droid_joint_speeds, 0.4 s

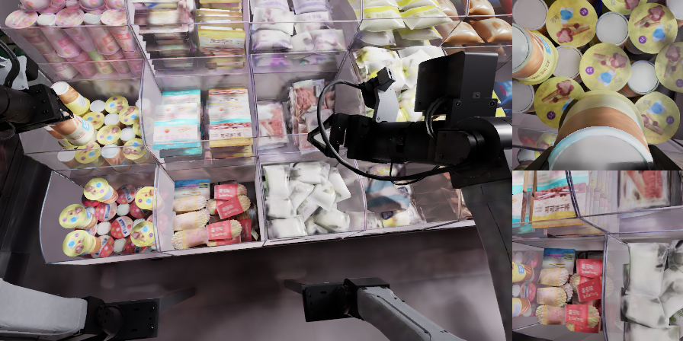R joints -2 73 82 -66 -27 8, 298 -215 329, 50 44 -75, 10 -88 -46, 98. L joints 12 105 104 -64 3 -3, 428 358 262, 43 3 -90, 22 -97 8, 45. Camera 83 -38 705, 39 -7 -92, -8 -100 4

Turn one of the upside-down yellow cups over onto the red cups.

[0.23, -0.04, -0.34, 0.59, -0.24, 0.44, 0.00, 0.00, -0.38, -0.37, 0.16, 0.31, -0.20, 0.65]
